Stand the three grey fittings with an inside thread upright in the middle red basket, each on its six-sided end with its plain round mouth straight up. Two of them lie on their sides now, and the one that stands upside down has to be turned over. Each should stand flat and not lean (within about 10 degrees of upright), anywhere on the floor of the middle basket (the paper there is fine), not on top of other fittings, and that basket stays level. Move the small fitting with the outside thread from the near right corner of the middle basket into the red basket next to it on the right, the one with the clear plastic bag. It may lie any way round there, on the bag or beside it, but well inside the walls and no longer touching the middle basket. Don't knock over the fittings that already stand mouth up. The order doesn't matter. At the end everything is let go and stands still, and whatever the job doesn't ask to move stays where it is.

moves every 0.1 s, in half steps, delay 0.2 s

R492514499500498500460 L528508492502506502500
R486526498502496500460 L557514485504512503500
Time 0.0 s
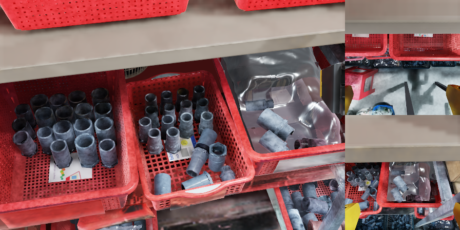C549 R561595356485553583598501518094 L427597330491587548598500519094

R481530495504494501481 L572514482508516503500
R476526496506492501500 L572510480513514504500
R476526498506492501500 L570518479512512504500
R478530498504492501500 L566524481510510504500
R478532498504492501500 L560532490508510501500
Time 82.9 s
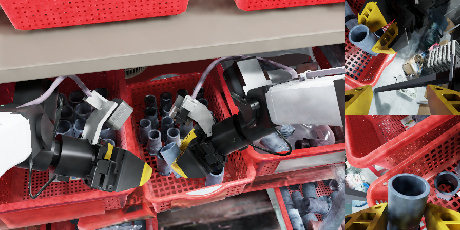C549 R499658364421562497518528594034 L487641348583553518549447431054

R501470494531468519490 L503526529548528514500
R499474494531470521490 L506524527548528514500
R494476497531470521490 L510522526546528514500
R492478497527472519490 L511520522542526515500
R492480499522478516490 L511520518533522511500
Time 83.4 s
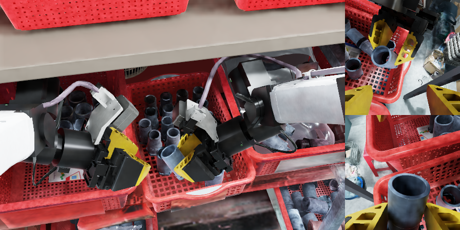C549 R499656361417555492498512599034 L487641354583552523540476411054

R489478504522482516490 L514520514527520510500
R487476506520484515490 L516520513525518510500
R487478504518484515490 L518518513523518510500
R487478504516486515490 L520518513522518512500
R488476508512490512490 L514520511515514509500
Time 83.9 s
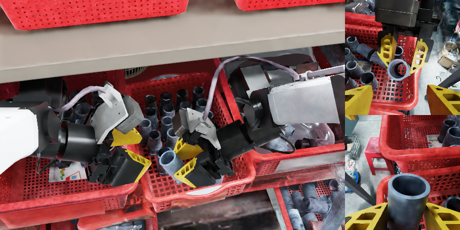C549 R499657359415552487485500599034 L488641357583551524529497404054

R490476509509494510490 L511524506509508508500
R492476511505496509490 L506524503503504507500
R492476511505496507490 L506526501499504506500
R492474513503498507490 L506526499497504506500
R492474513503498507490 L506524499
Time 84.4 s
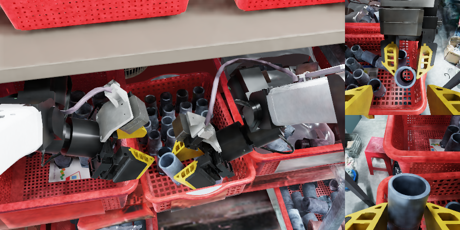C549 R498657359415551486481497598034 L489640358583551524526504404054

R492478509503500507490 L504520499
R495488503 L502512500
R500494500 L502506500
R500496500
R500496500
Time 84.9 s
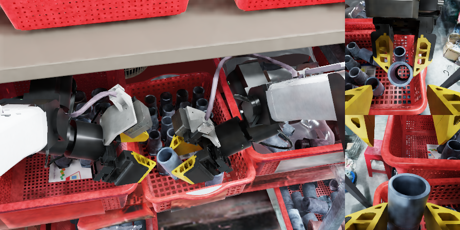C549 R497655360414548485481495598034 L490643358582553522524503403054

hold
hold
hold
hold
hold
L506504503494502497500
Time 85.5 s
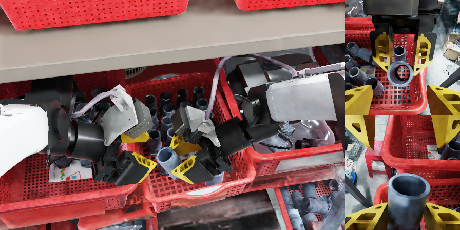C549 R497655360414548485481496598034 L490644358582553522524503403054

L509510506490506496500
L519516507487506496500
L523514506489508494500
L522508504493506493500
L520504503495504493500
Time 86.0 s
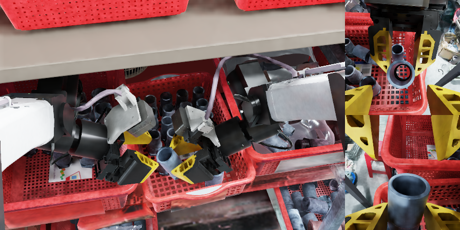C549 R497654360414548485481496598034 L492647360582554516522496402054

L518502501499502494500
L520500503
L518502503
L516508499495500495500
L515510496493498495500
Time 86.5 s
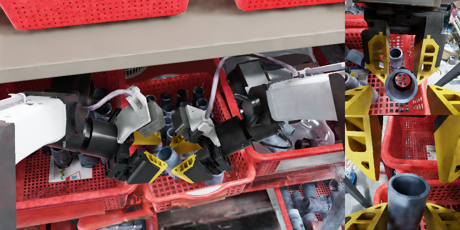C549 R497654360414548486481495598034 L495648361583553515519497402054

L509508495494498497500
L505504495494498497500
L501504494494498497500
L501504494
L501504494
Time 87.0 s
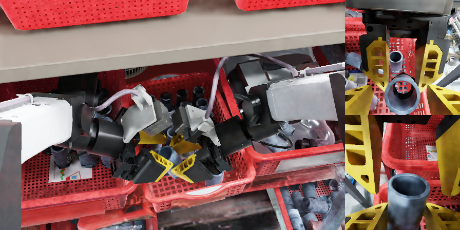C549 R497654360413548486481495598034 L497648361584553515519496402054

L501504494
L501504494
L501506492
L501506492
L501502494
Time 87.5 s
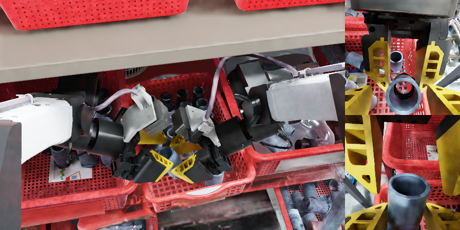C549 R497654360414548486481495598034 L497649361584553515520495402054

hold
hold
hold
L500500500500500500465
L500500500500500500465
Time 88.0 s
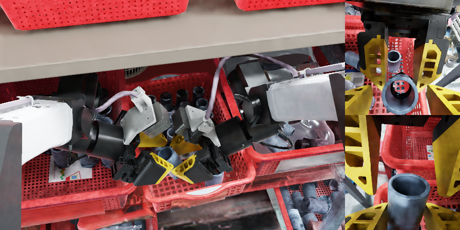C549 R497654360414548486481495598034 L497649360584552514520494402045

L500498500500500500484
L500498502502500500487
L500498502502500500487
L500498502502500500487
R500500500500498500516 L500500502
R500500500500498500516 L500500500
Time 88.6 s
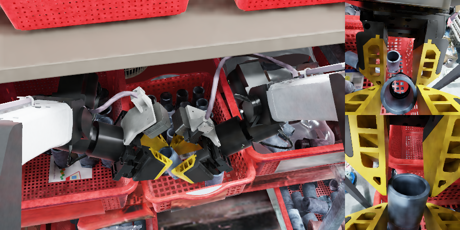C549 R497654360414548486481495598034 L497649360584552514520494402033

R500500502500500500512 L498498500
hold
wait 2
R525486506500504500500 L488502502497492504490
R552472515500510500500 L475506506495484507490
R546472518506508501500 L477502506495486507490
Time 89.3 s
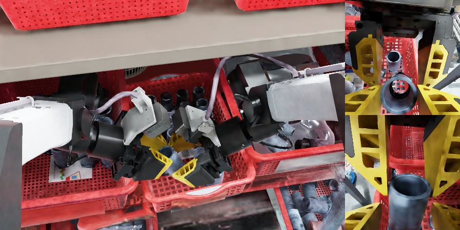C549 R499654359414549485482498598049 L497650360584552514521493402033

R541468523512512504500 L485492516494476511490
R536472518510514502500 L492482521493464515490
R537476508504518501500 L500482522489454516490
R541484507500522500500 L505486519483450517490
R542492505496524497500 L507496517479446517490
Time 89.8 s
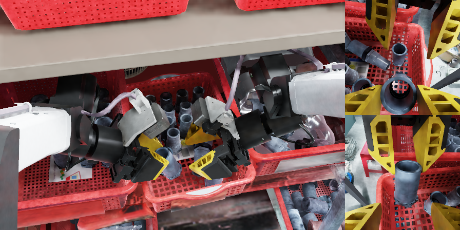C549 R506649362413549494489493599049 L496650362578558524534492406033

R540494503494524497500 L503500519479444517490
R540496505494526497500 L501500520481442515490
R540496505494526497500 L499500520485440516490
R540498503492528497500 L499500520487438516490
R540500503492528497500 L499500520489438516490
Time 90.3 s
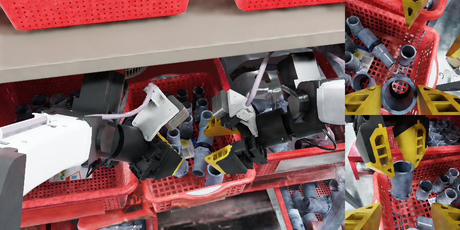C549 R514645363413548507503491600049 L500651363563569536560486421033

R540500503492528497500 L494500521491438515490
R540500505492528497500 L492498521494436513490
R538500504494528497500 L492496523496436513490
R538500502494528497500 L492496521498436514490
R540502503492528497500 L490500523500434514490
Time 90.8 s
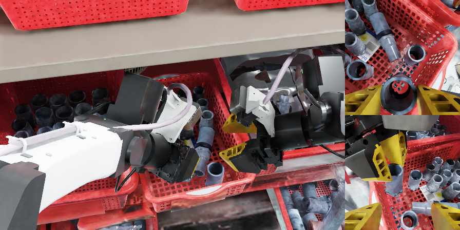C549 R521642364415549521519491598049 L504655363543578545582487445033

R540504503492528497500 L490500527502434512490
R540504505494528499500 L487508532502434512490
R540504503494528499500 L483516532502434514490
R538504502494528499500 L478524533502436512490
R534506504494526499500 L476522535506442511490
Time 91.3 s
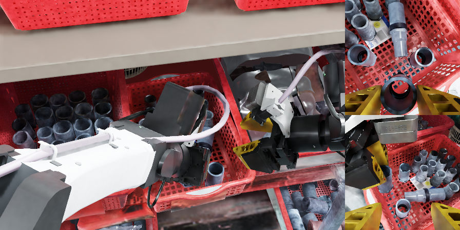C549 R528640364420549535535490593049 L505660363518584552597493478033

R530506503494522499500 L474518534507450509490
R522510504494518499500 L479506529509464510490
R518510503494514499500 L483500528509472508490
R516512503494512499500 L486498526509476508490
R518512503496512499500 L486502526507478507490
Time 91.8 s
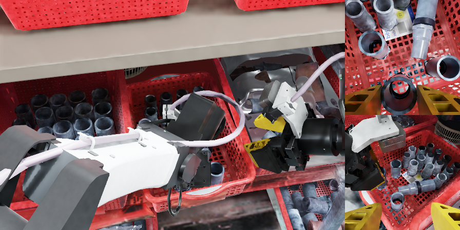C549 R531639364423549542543491590049 L503665365504584554600496499033

R516512501496512499500 L486506524507480507490
R516510501496512499500 L486506522507480507490
R516508503496512497500 L488506522507480507490
R516510503496510497500 L490498523507484507490
R512510502496508497500 L492494521507488505490
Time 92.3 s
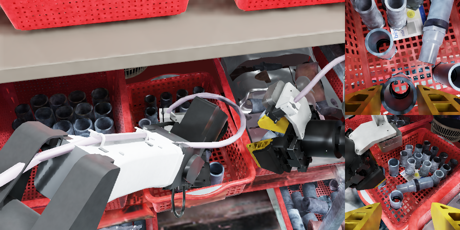C549 R532639364425549544546491588049 L501668365498585553600498507033

R510512502496508499500 L493490519507490505490
R510512502496508499500 L495488519507492505490
R510512502496506499500 L495488519507492505490
R508510501 L495488519507494505490
R504506503 L495492515507494505490
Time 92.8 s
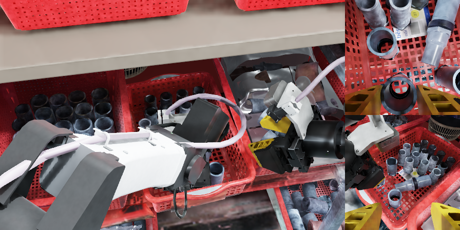C549 R533639364426550546548491587049 L501668366496584553599498510033

R502506500 L495498507503496505490
L497500504
hold
hold
hold
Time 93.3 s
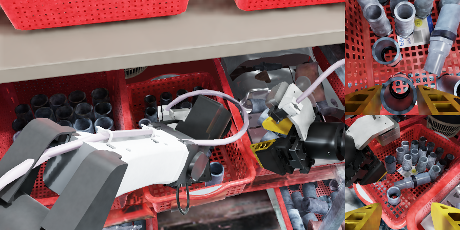C549 R534640364427550547549492587049 L500667368493583556599500513033

hold
L502510500
L504518501
L504522501
L504520503
L502518500
L500520498
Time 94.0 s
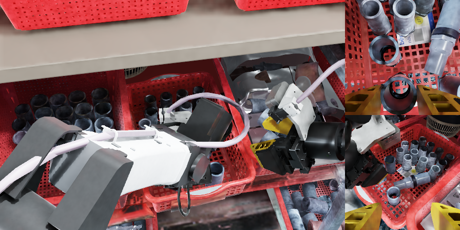C549 R534640364427550547550492586049 L500670368492583555599501512033

L499524496
L497522493
L493518491
L493514491
L493514491
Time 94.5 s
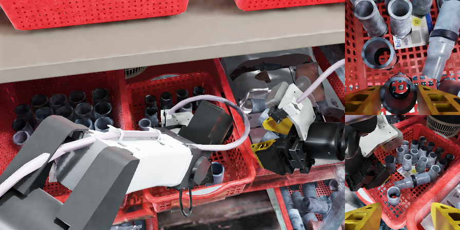C549 R534640364427550547550492586049 L501671369493582556599500512033

L494514489
L493514491
L494514489
L497508493
L499504496
hold
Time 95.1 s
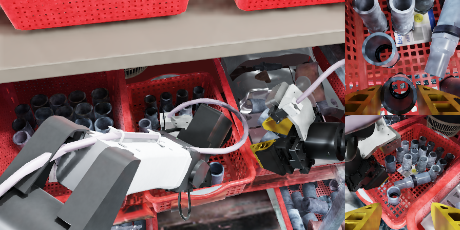C549 R534640364427550546550492586049 L500673368492583556599501512033

hold
L498502498498500500519
L498502498498500500519
L500502498498500500513
hold
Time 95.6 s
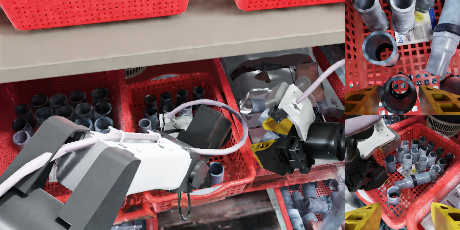C549 R534640364427550546550492586049 L500673368492583556599501512050

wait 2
L507480509505500497500
L513460520509502493500
L512450512509502495500
L512440504507502495500
L514424500507502495500
L520412499510502491500
L526396492514500488500
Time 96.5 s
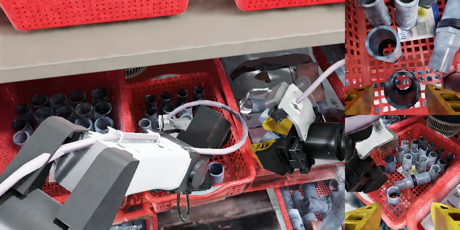C549 R534640364427550546550492586049 L499672366491584553599503512051

L529384483514498486500
L532394477516494488509
L530412481517492493509
L522430487517490497505
L515440492514488498500
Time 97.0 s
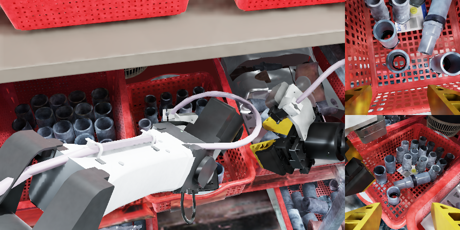C549 R534640364427550546550492586049 L504661358493584553599501512059

L512438500517488497500
L513436504517490495500
L511436506517490495500
L511438506517492495500
L513440506517492495500
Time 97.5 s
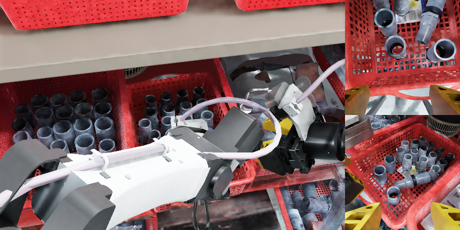C549 R534640364427550546549492587049 L505659354488584553599504516060

L511442506515494494500
L511444510515494494500
L510446516515496494500
L509446518515496494500
L508450515513498494500
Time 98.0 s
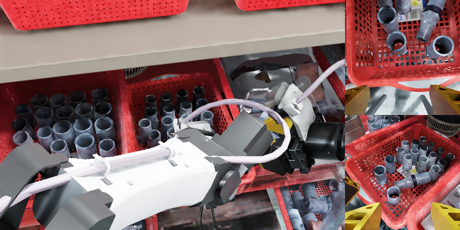C549 R534640364427550546549492587049 L506657352486583553598505519060

L508452515513498494500
L508452515513498494500
L506458513511498496500
L503474509509500497500
L502492502
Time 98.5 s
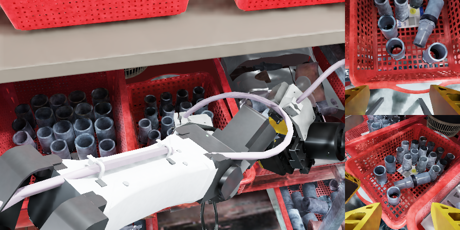C549 R534640364427550546549492587049 L507652354487581557598501520060

L500502500
L500504500
L500504500
L500504500
L498504498
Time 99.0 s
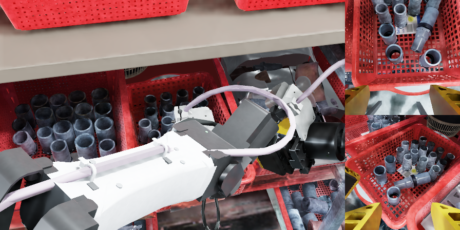C549 R534640364427550546549492587049 L507650354487580559598501520060

L498506498
L496506497
L496506497
L497506495
L496506497
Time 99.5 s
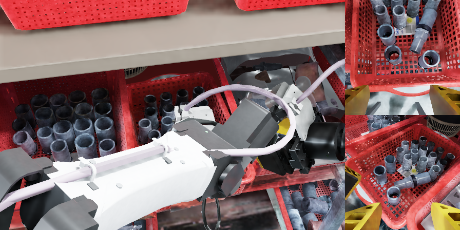C549 R534640364427550546549492587049 L507650354488580559598500520060

L498504498
hold
hold
hold
hold
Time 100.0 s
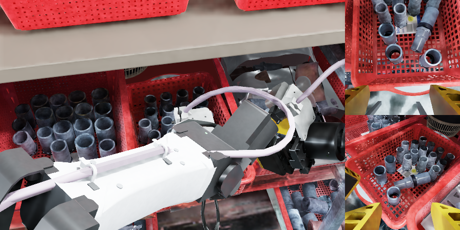C549 R534640364427550546549492587049 L507651354487580559598501520060

hold
hold
hold
hold
hold
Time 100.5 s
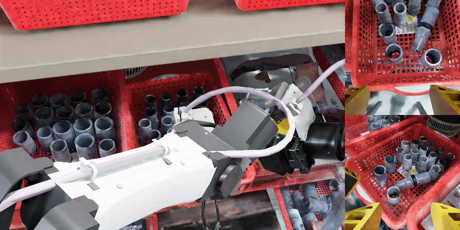C549 R534640364427550546549492587049 L507651354487580559598501520060

hold
hold
hold
hold
hold
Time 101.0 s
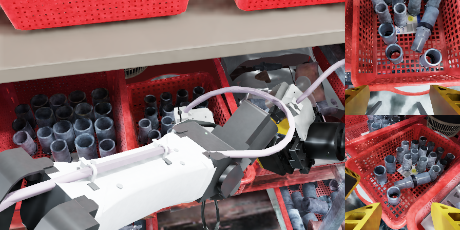C549 R534640364427550546549492587049 L507651354487580559598501520060

done
